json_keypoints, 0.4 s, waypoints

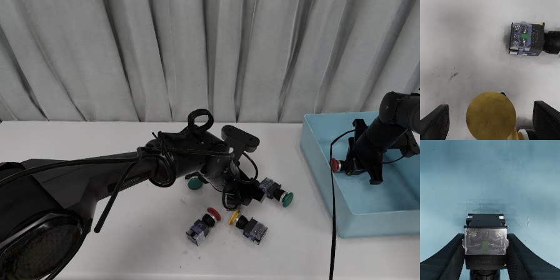R 513 -364 37, 30 0 -95, -95 2 -30, 34. L 415 -60 71, 39 -28 -87, -60 -80 -1, 69. Camera -2 -7 569, 75 0 -66, -1 -100 -1
{"right": {"points": [476.8, -364.6, 151.7, 538.4, -364.6, 45.2, 486.7, -363.8, 29.1]}, "left": {"points": [367.5, -25.8, 175.6, 388.0, -95.4, 70.2, 441.6, -24.2, 71.2]}}

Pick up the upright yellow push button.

{"right": {"points": [477.0, -364.5, 151.9, 549.2, -364.6, 48.7, 476.6, -363.4, 26.0]}, "left": {"points": [367.4, -26.0, 175.6, 401.7, -77.3, 70.4, 427.9, -42.4, 71.0]}}
